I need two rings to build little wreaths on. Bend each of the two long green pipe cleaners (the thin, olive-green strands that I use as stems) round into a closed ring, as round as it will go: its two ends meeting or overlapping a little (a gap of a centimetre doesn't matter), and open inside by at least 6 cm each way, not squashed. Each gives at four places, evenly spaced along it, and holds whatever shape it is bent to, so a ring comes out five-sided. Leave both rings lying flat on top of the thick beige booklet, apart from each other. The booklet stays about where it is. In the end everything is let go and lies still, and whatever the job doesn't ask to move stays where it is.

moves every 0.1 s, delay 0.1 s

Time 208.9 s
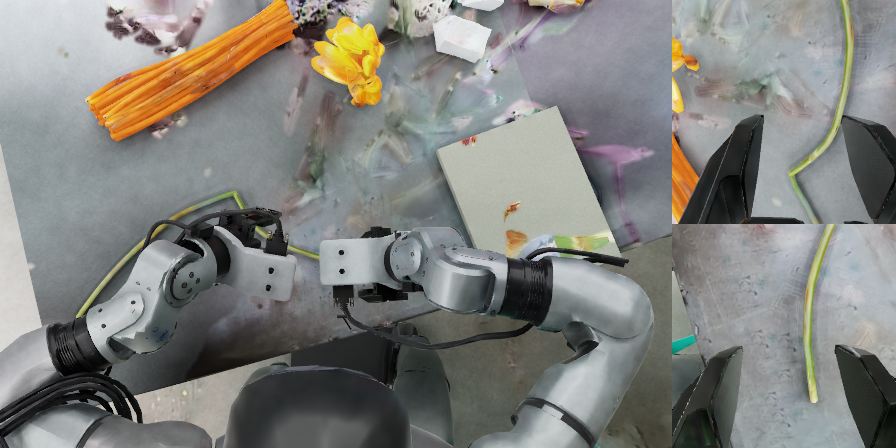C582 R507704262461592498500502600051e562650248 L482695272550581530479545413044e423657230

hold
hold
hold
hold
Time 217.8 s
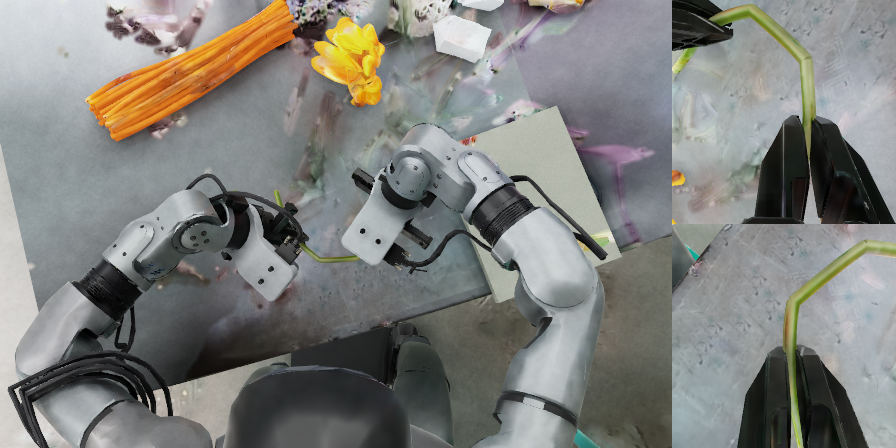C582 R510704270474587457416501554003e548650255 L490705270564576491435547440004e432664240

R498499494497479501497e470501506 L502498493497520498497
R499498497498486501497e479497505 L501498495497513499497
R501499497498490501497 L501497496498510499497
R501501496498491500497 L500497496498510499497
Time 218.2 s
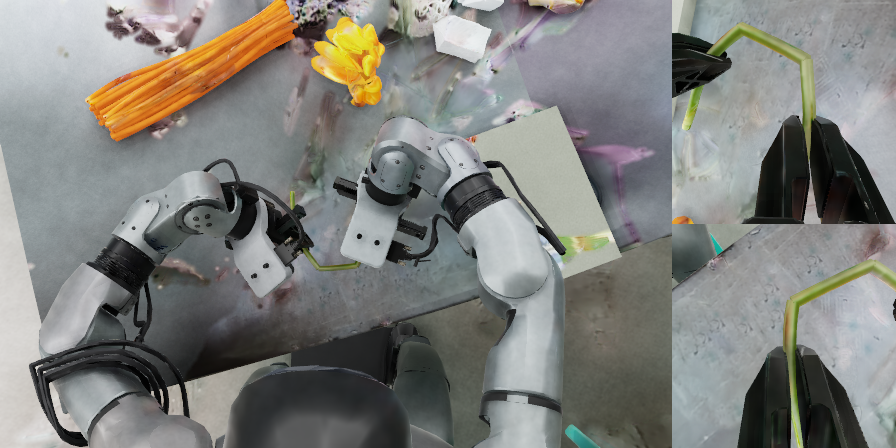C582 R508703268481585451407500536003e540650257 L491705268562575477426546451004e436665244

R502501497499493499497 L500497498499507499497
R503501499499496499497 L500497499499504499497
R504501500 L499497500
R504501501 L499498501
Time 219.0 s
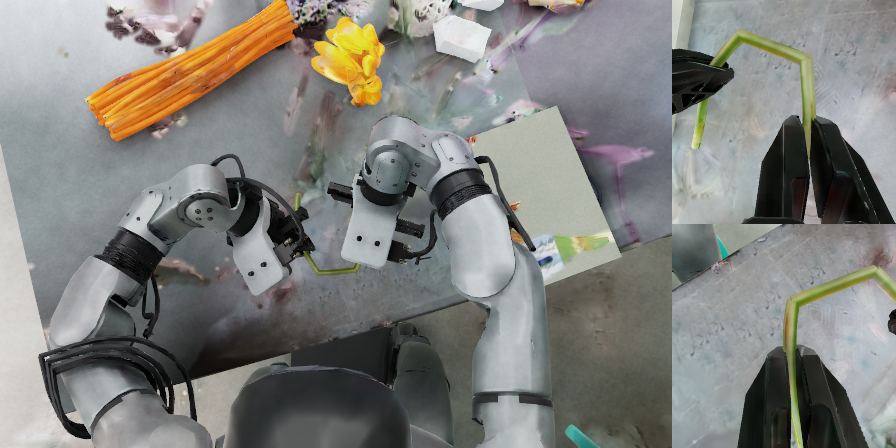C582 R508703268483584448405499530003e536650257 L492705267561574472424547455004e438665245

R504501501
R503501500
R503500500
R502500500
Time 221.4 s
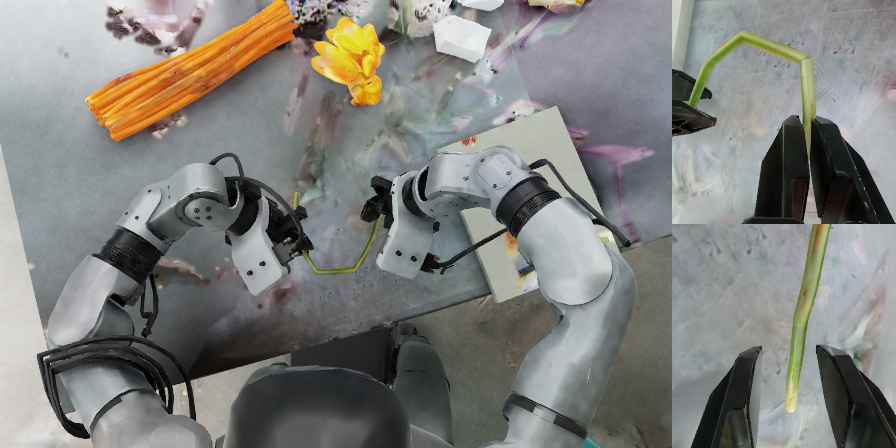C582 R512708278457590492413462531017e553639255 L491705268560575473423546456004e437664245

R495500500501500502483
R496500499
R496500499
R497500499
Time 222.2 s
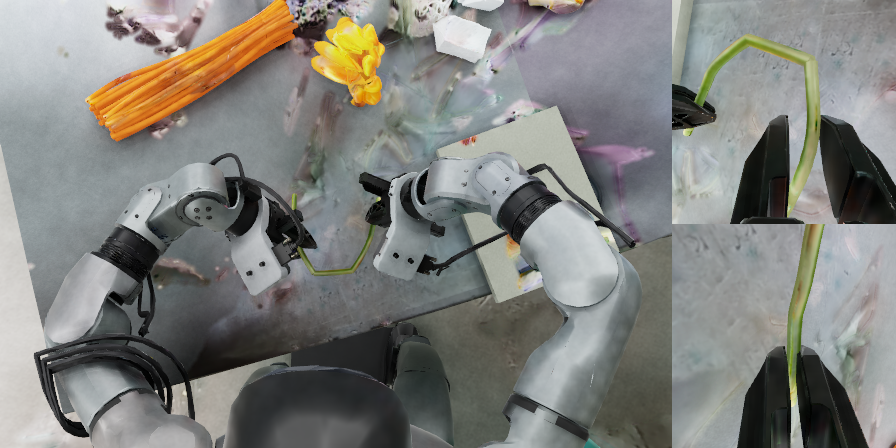C582 R511708278456589493414460530003e554639255 L491704267561574472423546456017e437664246

hold
hold
hold
L499501503505506503513
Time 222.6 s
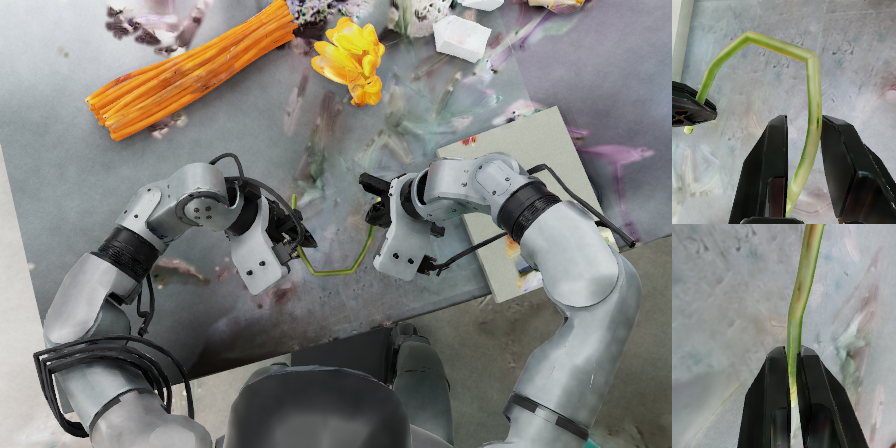C582 R511708278456589493414460530003e554639255 L491704267560575472423546456020e438663247

L497502506509511506513
L496503509513515508507
L495505509514514508500
L496505510516513507500
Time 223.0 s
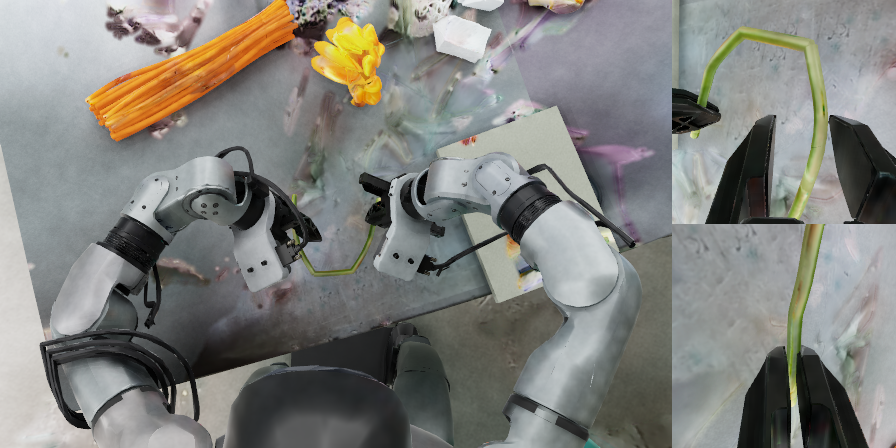C582 R511708278456589493414460530003e554639255 L491704270552581474415546473030e439662248

L496505511518511507500
L498503513520506506500
L500501515522503505500
L499500514519499504500
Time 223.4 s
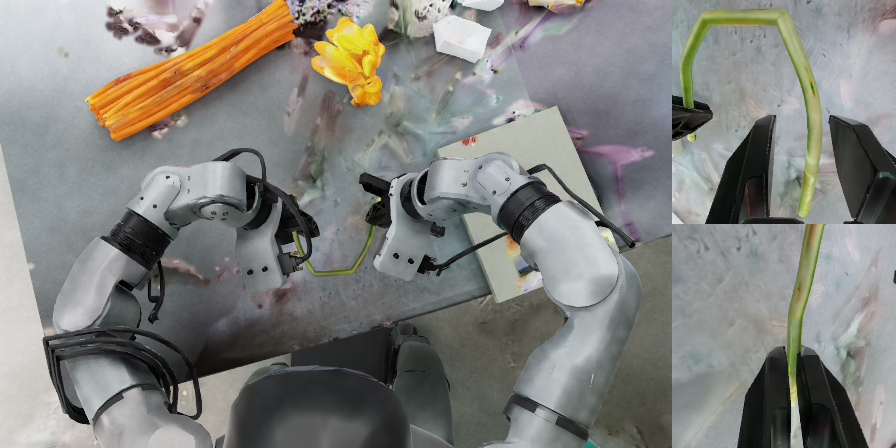C582 R511708278456589493414460530003e554639255 L490706273544589488410543490030e439662249

L500499513516498503500
L500498509510498501470
L501498506506499500470
L500499503502499500483
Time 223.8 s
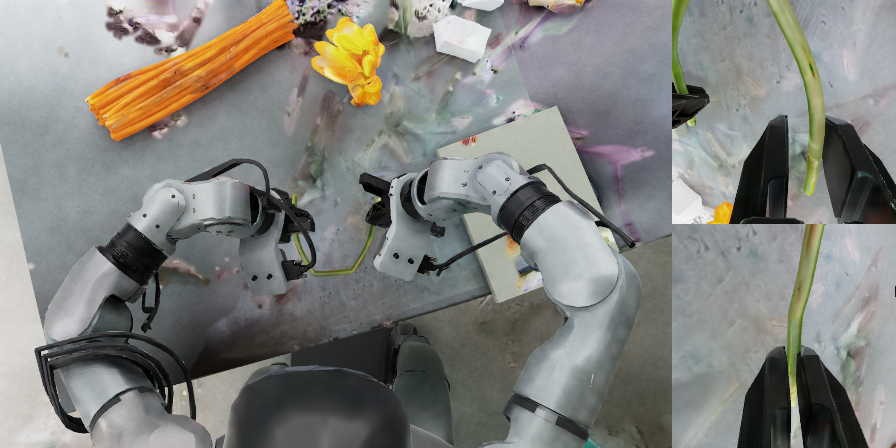C582 R511708278456590493414460530003e554639255 L489706276542591500409542495003e437662247

L501499502
L501499502
L501499502
R498499501500496500497 L502498500502505499498
R498500502500493500497 L503499498503509499498
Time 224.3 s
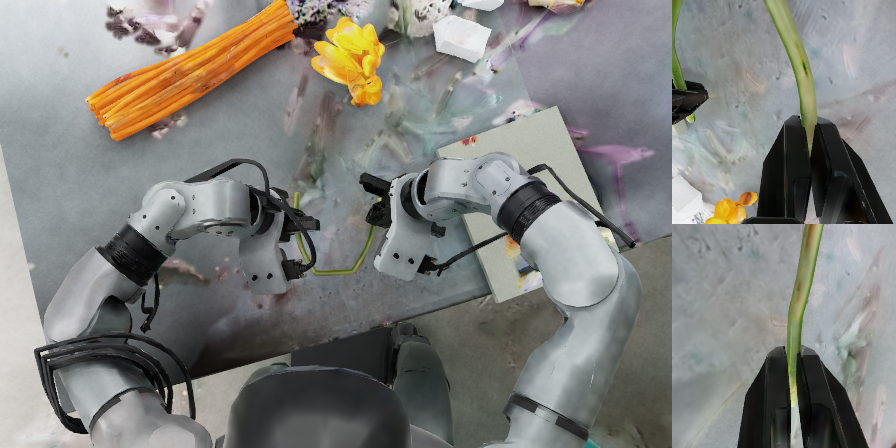C582 R511708278456589492413460530003e553640255 L490706276542591501409542496003e438662247

R497500504500488500497 L504499496505515499498
R497499505500486500497 L505499494505519500498
R497499506500485500497 L505500492506521500498
R499498506500485500497 L505501491505522500498
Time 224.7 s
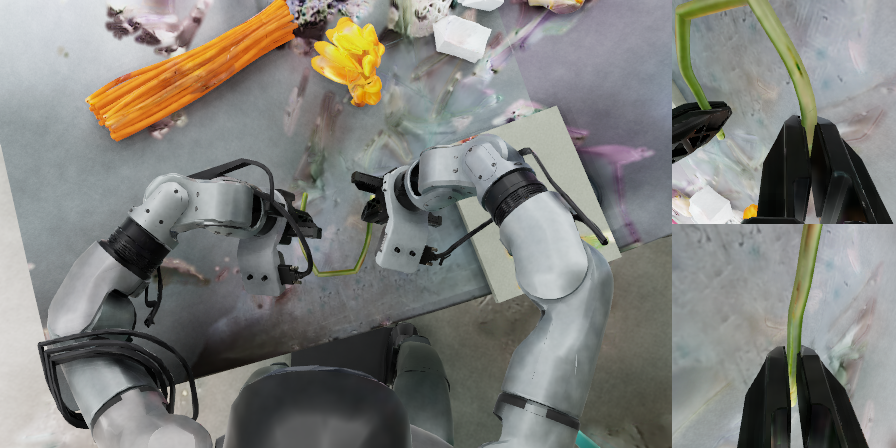C582 R509708279457589485410459516003e546642257 L492705275544590499412544516003e439661249

R500498505502484500497 L504502492504521500498
R503498504504484499497 L504501494504521500498
R507498503507483498497 L501502495503518500498
R507499502508482497497 L500502498502517500498
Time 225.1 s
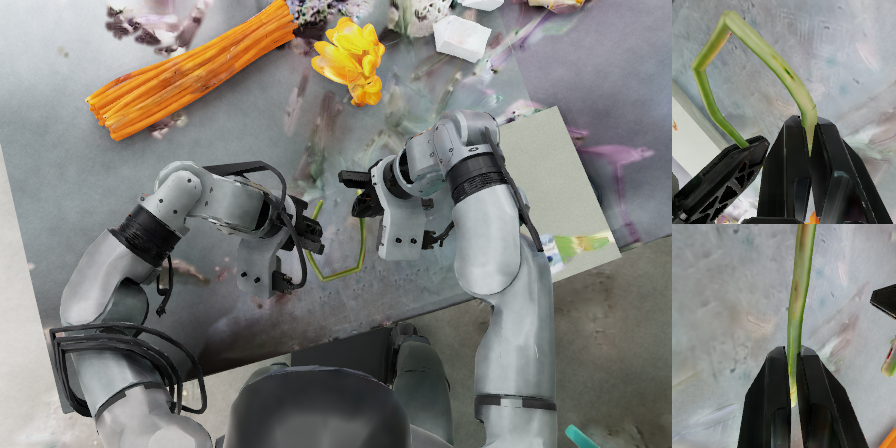C582 R506707280457588480411455497003e537644259 L494705273545589492419544539003e443661252

R507500500510481499497 L498502501501514501498
R506501499512481499497 L497502502500512502498
R504500497512481501497 L495502503500511502498
R500500496513480503497 L495502503500510502498
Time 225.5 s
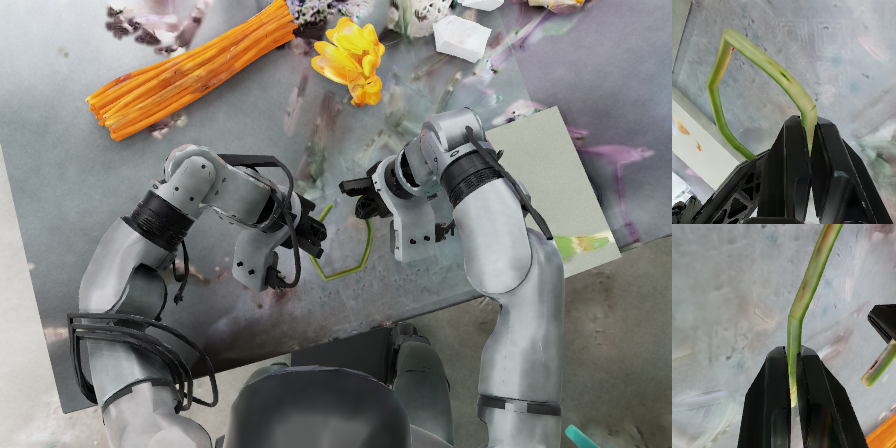C582 R507706279460589481414456474003e539640259 L495705273545588485428545552003e447659255

R500499496512480504497 L495502504501510502498e507486509
R499498497512481505497 L495502504501510503498e505482509
R499498497510483504497 L494504503501509504498
R500499498507486502497 L496506500499508503498
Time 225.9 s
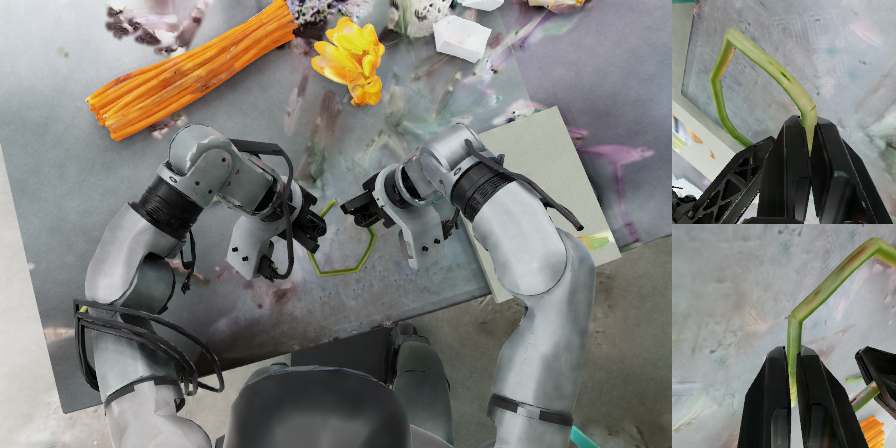C582 R507706277457589483425454452003e544637258 L495704274543588481434545560003e450656257

R500499500505491500497 L495505501500505503498
R501500502503496499497 L496503501500502503498
R502500502 L496503501
R503500503 L497501501
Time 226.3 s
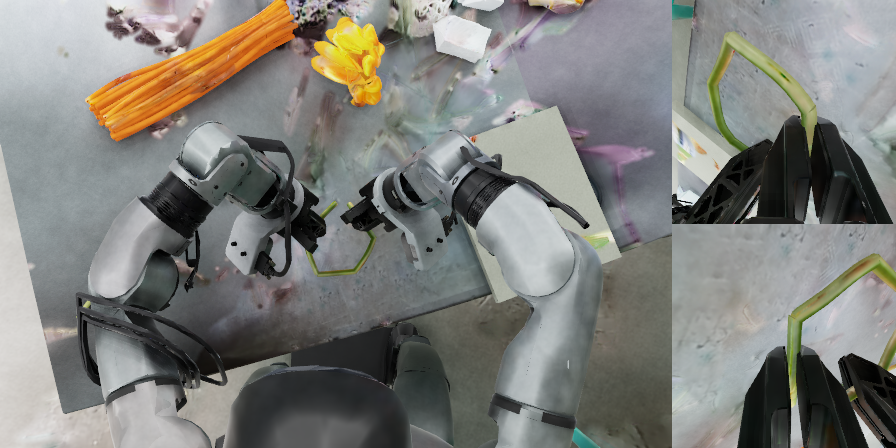C582 R506706276457589482430455445003e545636258 L495705274542588479436545563003e451655258

R503500503 L497501501
R502500503 L497501501
R503500502 L498501500
R502501501
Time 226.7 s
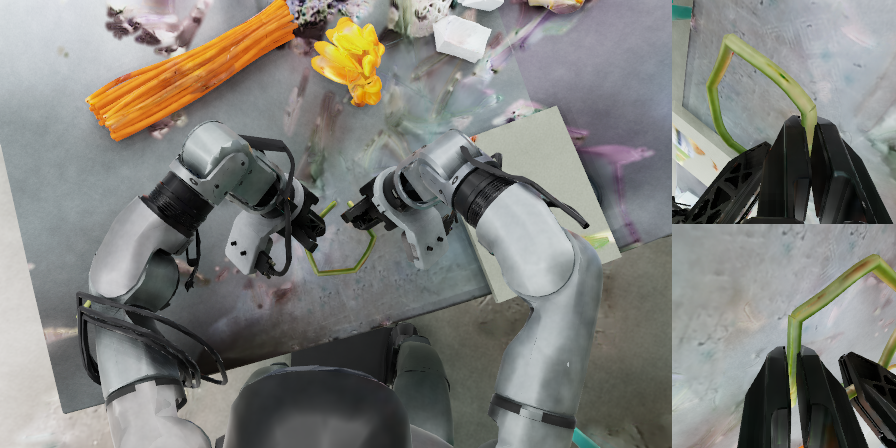C582 R506705277458589482430455445003e545636258 L495705274541589479436545562003e451654258

hold
hold
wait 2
R499499500500493501497 L501501499500501500498
R497499499500486501497 L502501498500502500498
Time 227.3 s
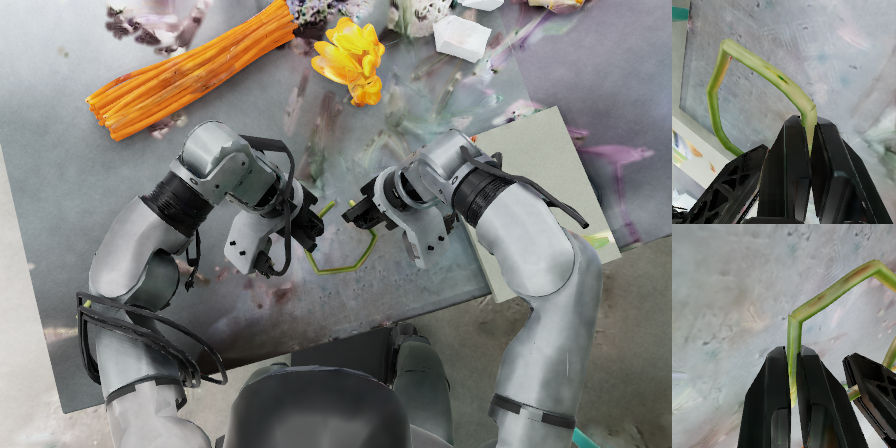C582 R507706277459589482430456443003e543636258 L494705274540589479435544563003e451654258

R496498499501481501497 L502501497500503500498
R496498499501481501497 L503501497500503500498
R498498500501488501497 L504500498e500492502
R499499500500494500497 L504499499e500492502
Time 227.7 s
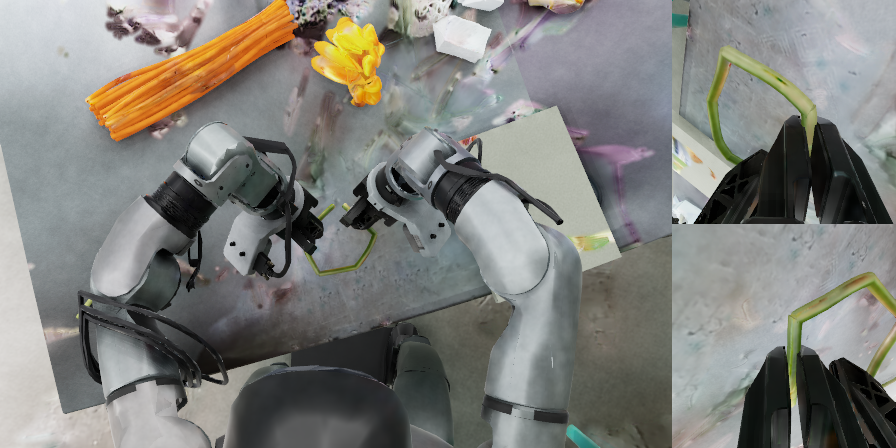C582 R505705276463589474444456430003e540636259 L494706273538590478436542564003e452654258

L503499498
L503500497
L503499498
L503500499
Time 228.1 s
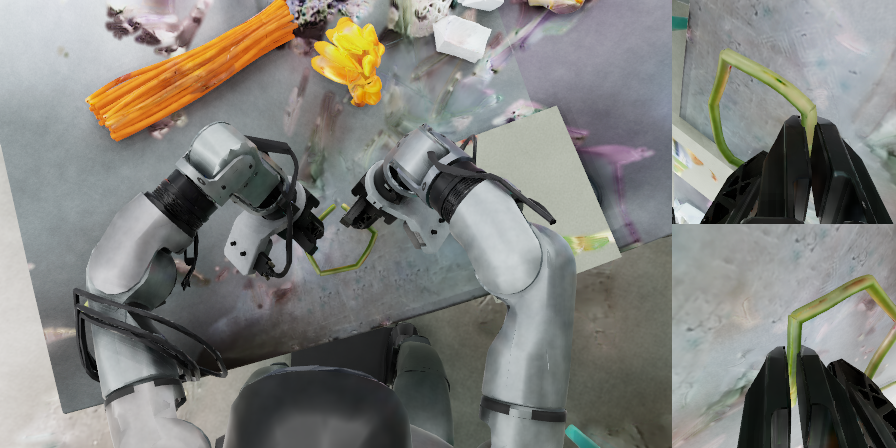C582 R506705277463589474445456429003e539636259 L494706273538590478437543564003e451652259

L502500499
L502500499
hold
hold
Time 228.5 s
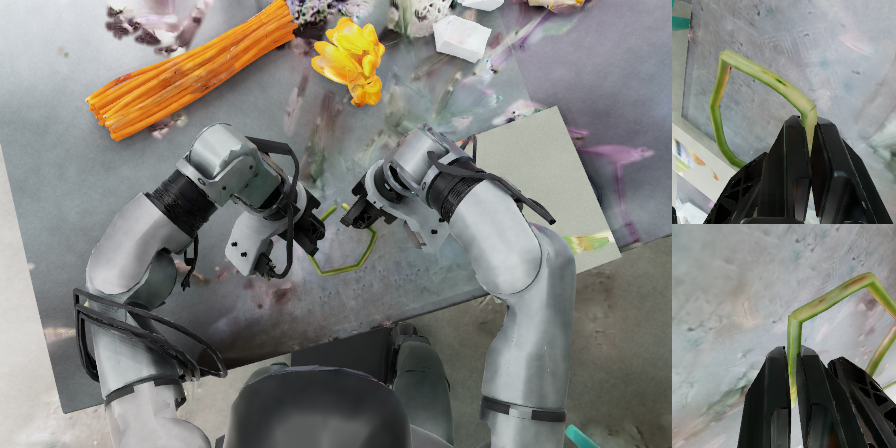C582 R506705277463589474445456429003e539636259 L495706273538590478437543565003e451652259

hold
R498500499500496501497 L501499499500505499498
R498500498500491501497 L502499498500509499498
R499500499501492500497 L499501500501508501498
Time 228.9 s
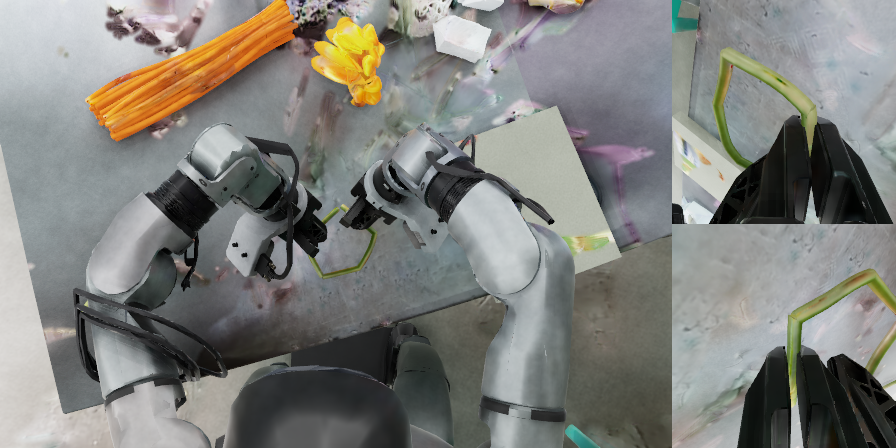C582 R505705276463589472448455427003e538636259 L495706272539588475441545567003e452652259

R501501500501496500497 L498502501501504502498
L497502502
L497501502
L498501502
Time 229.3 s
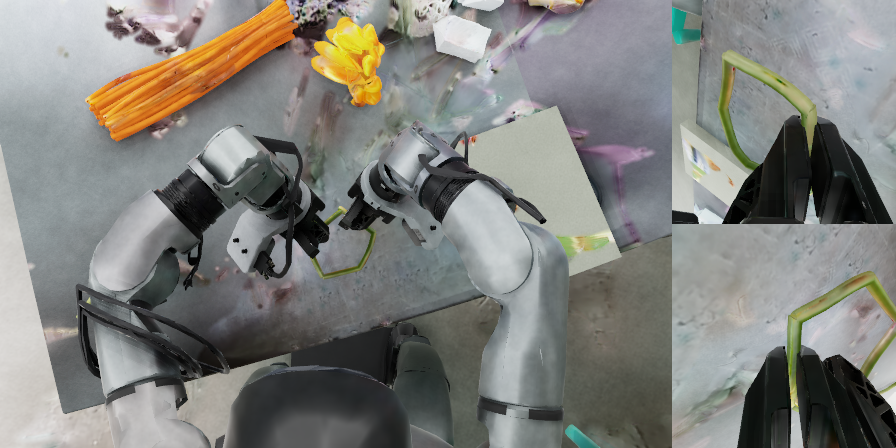C582 R505705276465589471451456425003e537636259 L496706272539588474443545569003e453651260

L498501502
L498501502
L498501501
L498501501
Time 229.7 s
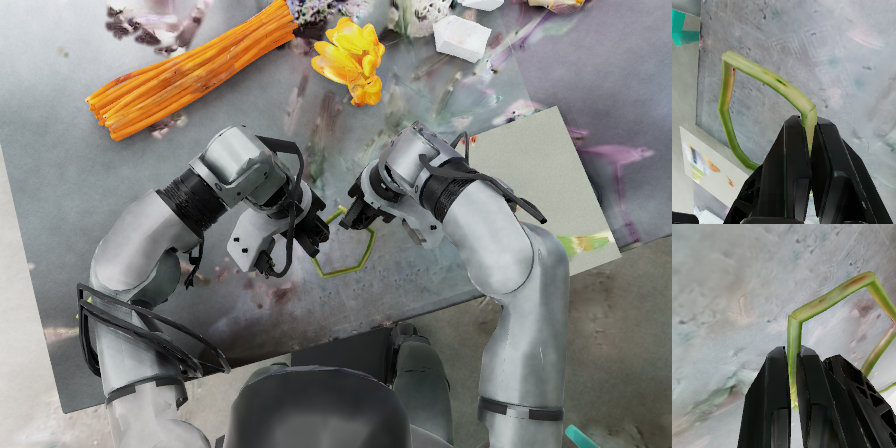C582 R505705276464589471451456425003e537636259 L496706272538589474443545569003e453651260

hold
hold
hold
L497500500500496500498
R501500500 L495500500500492500498
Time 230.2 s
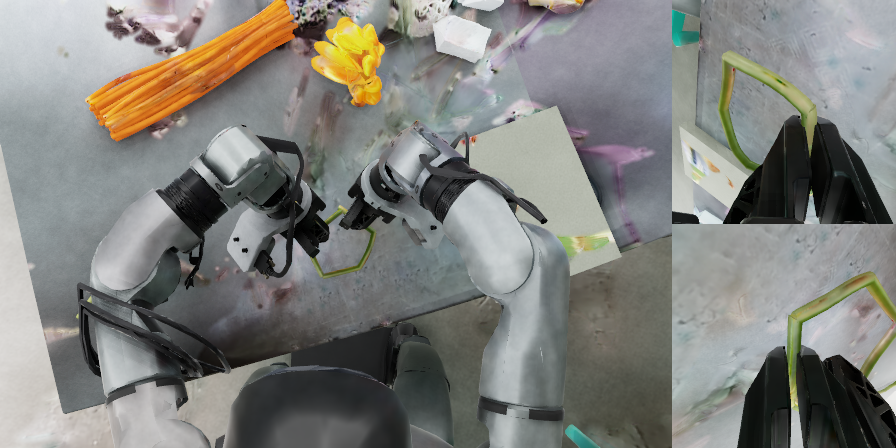C582 R505705276464589472451456424003e537636259 L496706272538589474443544569003e453651259

L496500500500493500498
L498499500500496500498
L503496499
L504497498
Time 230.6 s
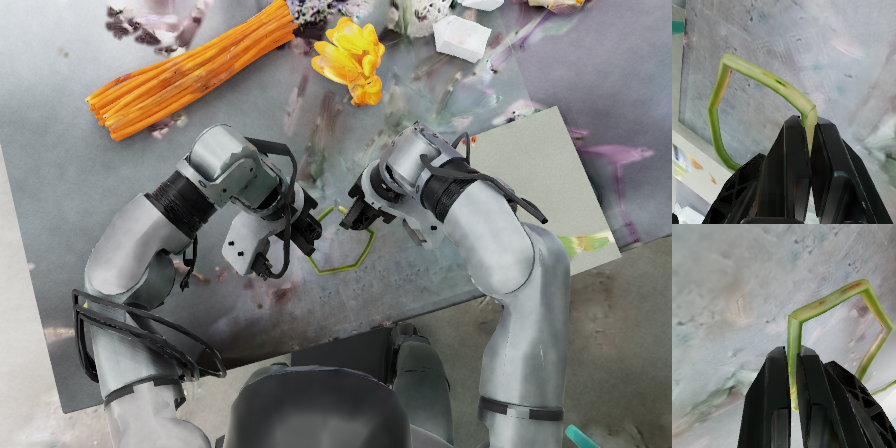C582 R505705276464589471451455425003e538636259 L493707273537590478437542566003e451653259

L503498498
L504498498
L503498498
L503498498
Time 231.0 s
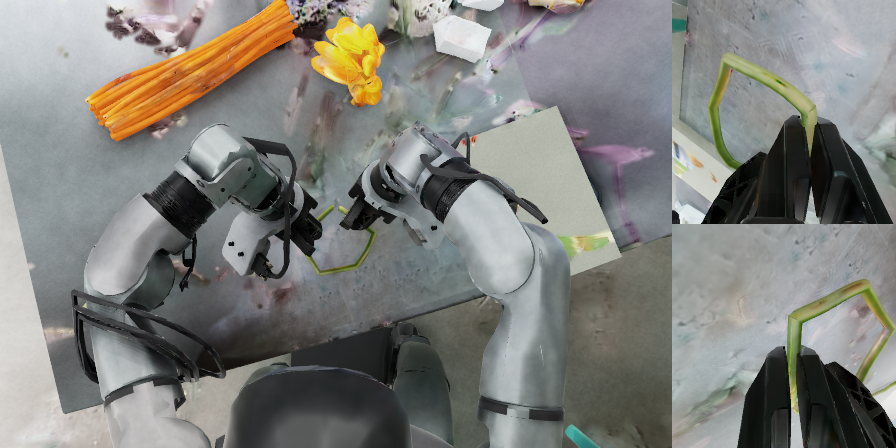C582 R505705276464589471451456425003e538636259 L494706273538590478437543565003e451653259

L502498499
hold
hold
hold
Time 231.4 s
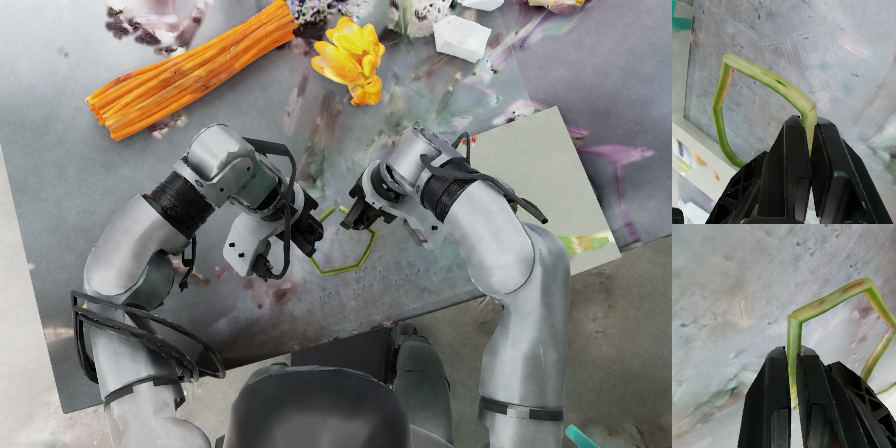C582 R505705276465589471451456425003e538636259 L494706273539589477438544565003e451653259

L501500500500500500520
L500500500500500500520
L500500500500500500515
hold
hold
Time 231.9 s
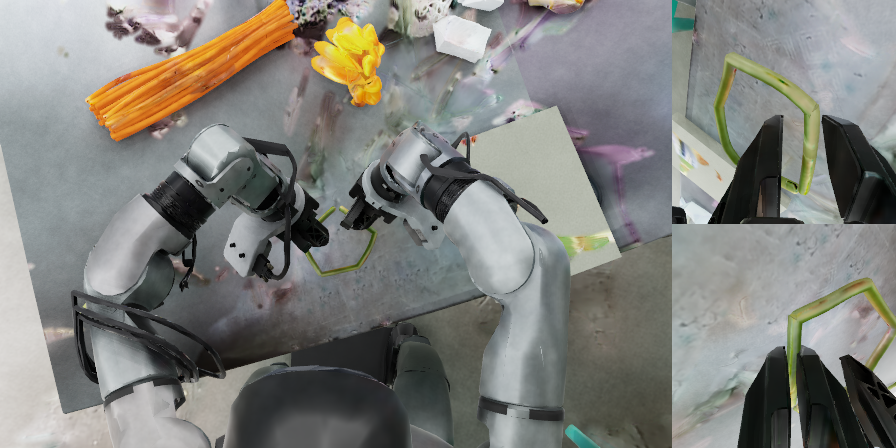C582 R505705276464589471451456425003e538636259 L494706273539589477438544565022e451652259

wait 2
L495490503500500501506
L490479506500500501506
R504499501500505498497 L483475507501503507500
R507498501501510497497 L479479507501506513500
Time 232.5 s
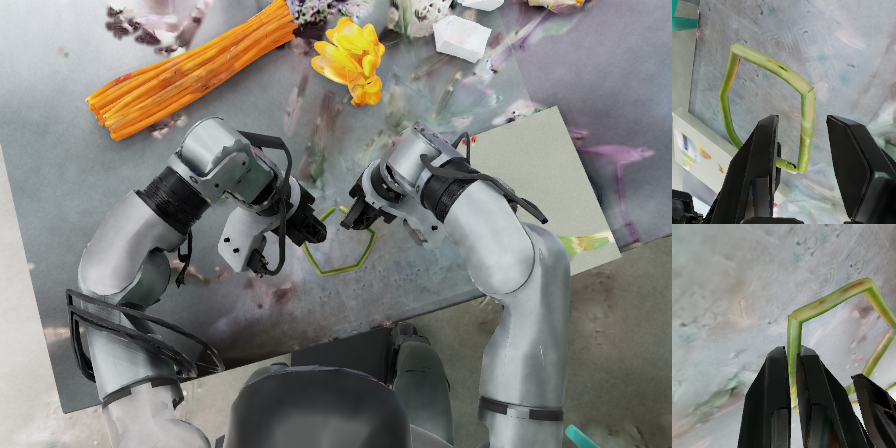C582 R506705277465589472450457425003e539635259 L492700275538590478438543566028e451648259

R513497502501516496497 L470488508502509518500e510467506
R516496502501519496497 L461496510501509520500e509467504
R521497503500521496497 L454504511501508521509
R523498503500521497497 L451508511500508521509
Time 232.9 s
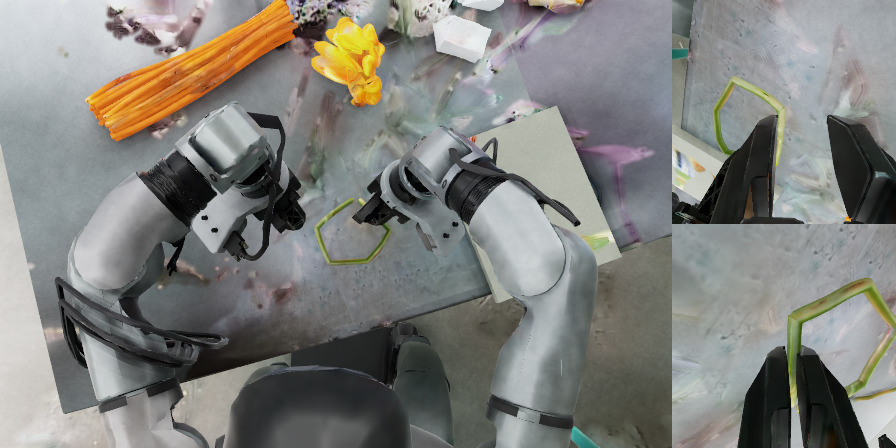C582 R513704279466592482432463437003e544634258 L483695278518596477439529574031e453638261

R516499501499514498497 L463507508500506515505
R518500501499514499497 L463508510501506515506
R523501504500515499497 L460510511501507516506
R521500504500514500497 L465508511501506514500
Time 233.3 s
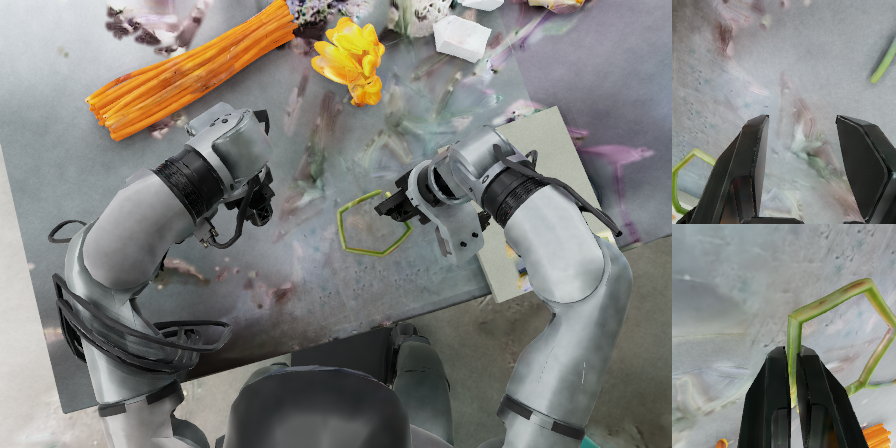C582 R522704280466593490419465452003e551632256 L471697281500597476442519580041e456634261

R523501504500515500497 L462510512501506515506
R529502506501517500497 L460512512501507517505
R523502505500514500497 L468509511501505514500
R523502505500514500497 L471509511501505514500
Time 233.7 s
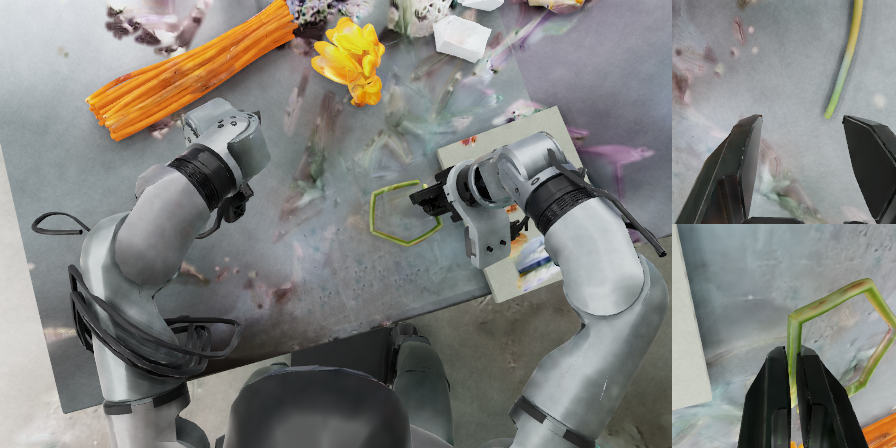C582 R531705282465594498412467467003e557632253 L462702283483596476447512584046e460634262

R529503507500517500497 L472510511501506516500
R525503506501514501497 L476508509501505514500
R525504507501515501497 L481505508502504513500
R529504508501517501497 L485504507501503512500
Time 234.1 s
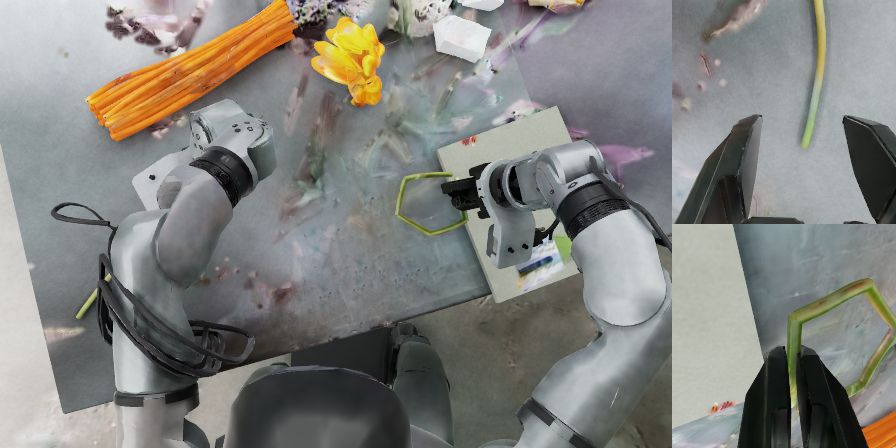C582 R539705284466594504407467481003e561633250 L457705285470593477452506587046e465637262

R537506510501522502497 L488503506501503510500
R535506510501522503497 L488499507502501506500
R523504507501516503497 L489496506503500504500
R520504506502515503497 L491497506503499503500
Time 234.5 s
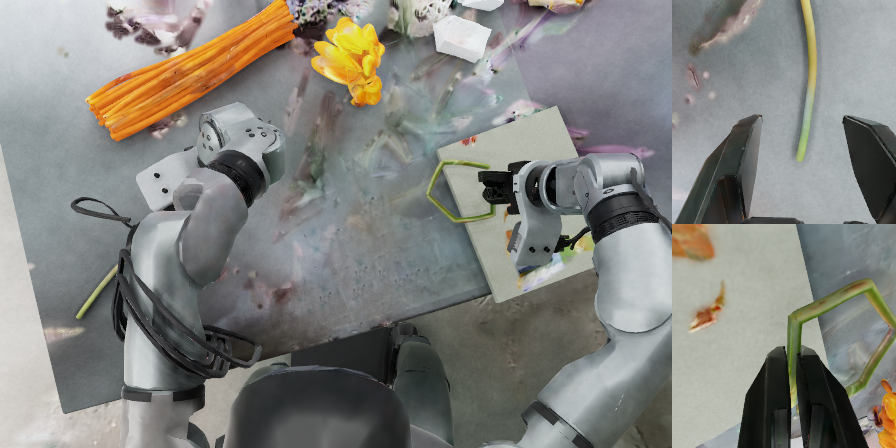C582 R551707287466593513406465504003e564636248 L456707285465591477454505589046e467639262

R519505505501515503497 L492497505502500503500
R518505505501515503497 L493496505502500503500e504498500
R514504506502515503497 L494497504502500503500e505498500
R509505503501514504497 L497498503
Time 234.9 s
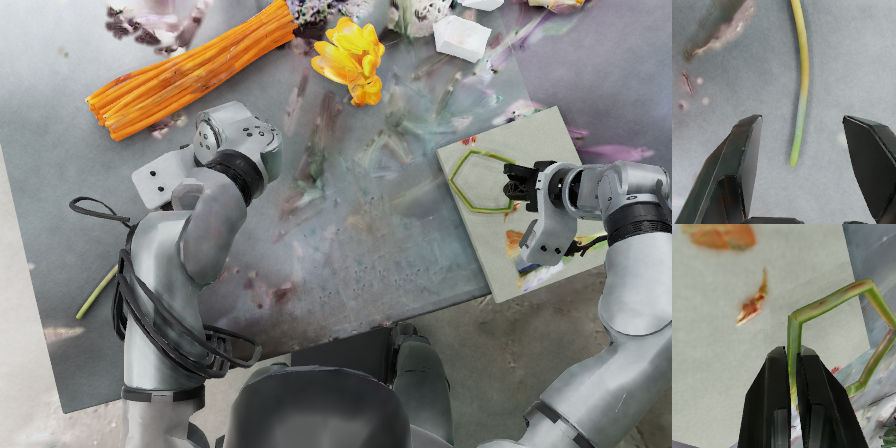C582 R557709288466592520409463518003e566638247 L455706286463590478454503589046e467639262

R510505504502513504497 L498499502
R507504503501510503497
R507504503501511503497
R506505502501512504497
